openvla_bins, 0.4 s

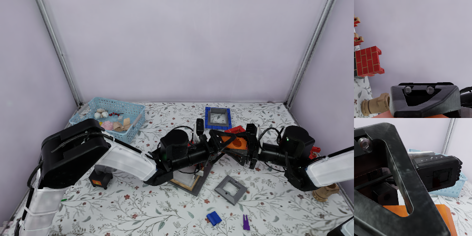R 162 83 658, -93 -20 30, 34 -75 56, 48. L 160 81 655, 94 -25 25, 7 -57 -82, 84. Camera 678, -1 -77 -64

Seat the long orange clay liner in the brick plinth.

128 128 128 128 128 128 95 128 128 128 128 128 128 221
